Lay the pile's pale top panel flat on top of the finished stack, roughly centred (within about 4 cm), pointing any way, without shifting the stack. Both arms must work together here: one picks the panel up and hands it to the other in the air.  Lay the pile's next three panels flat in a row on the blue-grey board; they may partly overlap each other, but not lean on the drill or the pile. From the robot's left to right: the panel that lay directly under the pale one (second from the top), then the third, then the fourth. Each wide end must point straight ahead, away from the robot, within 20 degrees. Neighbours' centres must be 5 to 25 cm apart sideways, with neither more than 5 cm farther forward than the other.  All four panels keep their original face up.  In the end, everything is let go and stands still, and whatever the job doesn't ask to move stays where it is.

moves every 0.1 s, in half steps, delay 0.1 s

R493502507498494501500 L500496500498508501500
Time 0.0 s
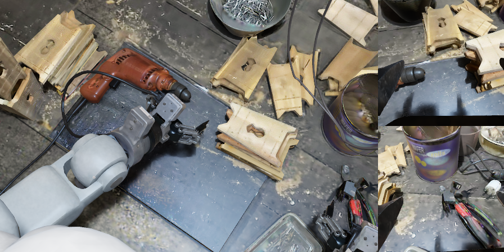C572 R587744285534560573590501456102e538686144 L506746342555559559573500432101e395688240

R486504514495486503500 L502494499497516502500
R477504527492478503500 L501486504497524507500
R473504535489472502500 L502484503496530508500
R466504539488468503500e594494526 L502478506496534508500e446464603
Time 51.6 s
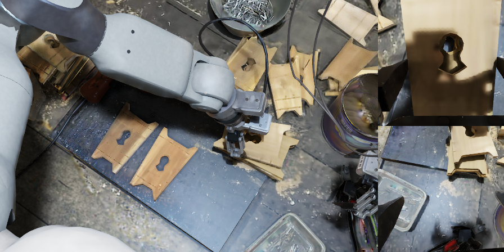C572 R577739298450585517533500594100e616633206 L537772328538592494480501402091e443642340

L469502460497466499490
L468502459497464499490
L471502459497464499490
L470502458497464499490e476520489
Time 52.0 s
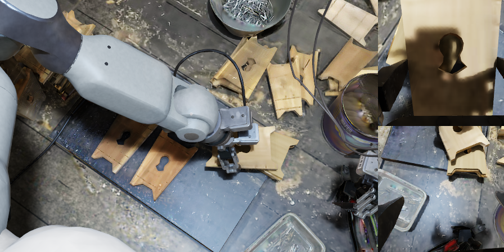C572 R577739298450585517533500594100e616633206 L531773322538592504508501400091e433648338

L472502461499464498490e481520489
L469504460500466500490
L466506460497466499490
L472502461497464499490
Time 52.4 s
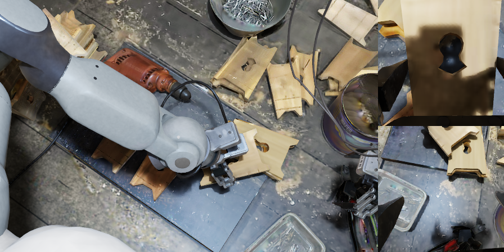C572 R577739298450585517533500594100e616633206 L524774314536592515537501407091e428654334

L470502465499462498490
L472502461499464498490
L467504462497464499490
L471504464497464499490
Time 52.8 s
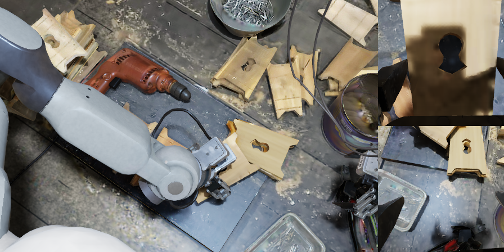C572 R577739298450585517533500594100e616633206 L518774309530592525562501421091e425661330

L472504461497464499490e485544467
L473526463499466498490e490554459
L474544464499468498490
L481536479498480501490
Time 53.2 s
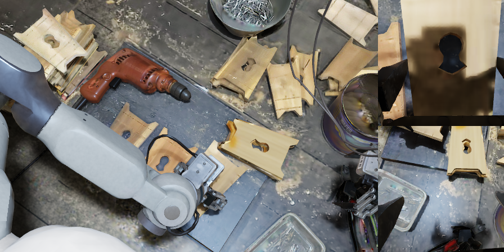C572 R577739298450585517533500594100e616633206 L512779302524592531580500440091e423669324

L493532493500492500490
L497534502
L494536499501496502490
L494532499
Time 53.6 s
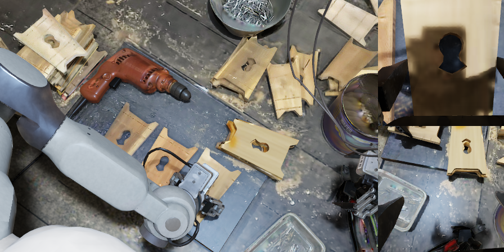C572 R577739298450585517533500594100e616633206 L511785301522592532582500443091e424674320

L499524498
L498520501
L498518501
L497516499e495510489
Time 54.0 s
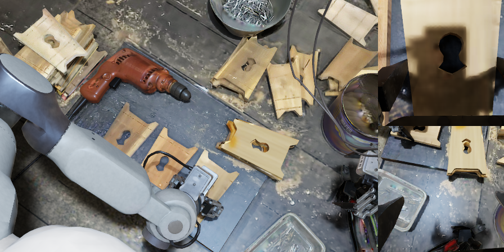C572 R577739298450585517533500594100e616633206 L511789301521592532583500444091e426676319

L497516499500498500490e495510489
L499516498
L500510500500498500514
L500504500500498500510
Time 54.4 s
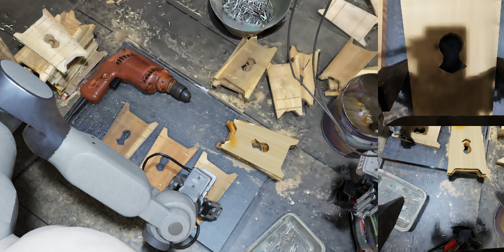C572 R577739298450585517533500594100e616633206 L510792301521592532583500444092e425677318

L503500501499500498509
hold
hold
hold
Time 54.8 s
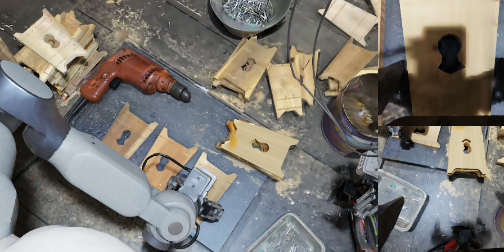C572 R577739298450585517533500594100e616633206 L511792301522592532583500444100e425677318

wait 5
L498478501
L498456501
L496426508
L490406514
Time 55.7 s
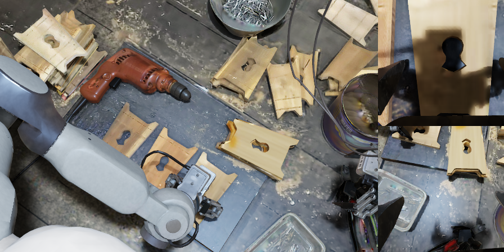C572 R577739298450585517533500594100e616633206 L509784302521593532583500444100e421673320

L480398528
L478400532e438452512
L478416529e444460506
L484432520
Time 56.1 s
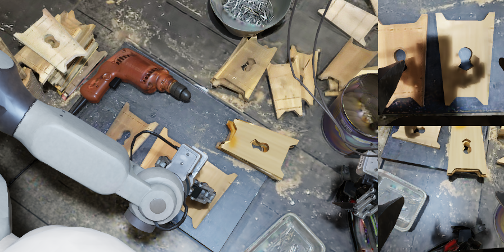C572 R577739298450585517533500594100e616633206 L504765308521592532583500444100e412664323

L494464509
L501486504
hold
hold
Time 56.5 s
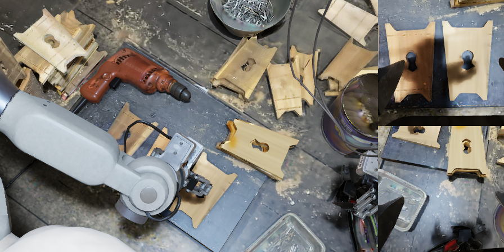C572 R577739298450585517533500594100e616633206 L503761309522592531583500444100e408661324

hold
hold
hold
hold
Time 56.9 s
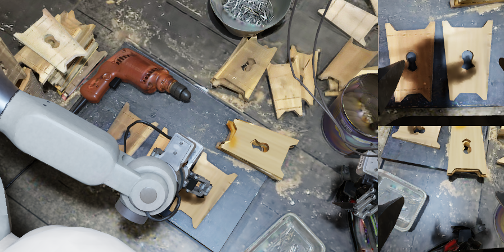C572 R577739298450585517533500594100e616633206 L503761309522592531583499444100e408661324

hold
hold
hold
hold
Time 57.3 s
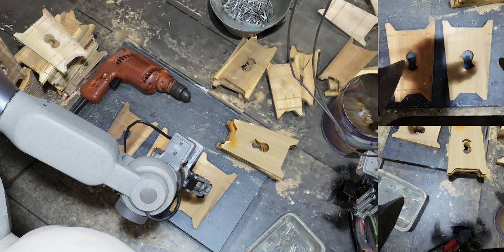C572 R577739298450585517533500594100e616633206 L503761309522592531583500444100e408661324

hold
hold
hold
hold
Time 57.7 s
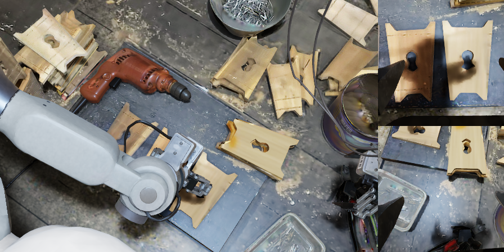C572 R577739298450585517533500594100e616633206 L503761309522592531583500444100e408661324

done
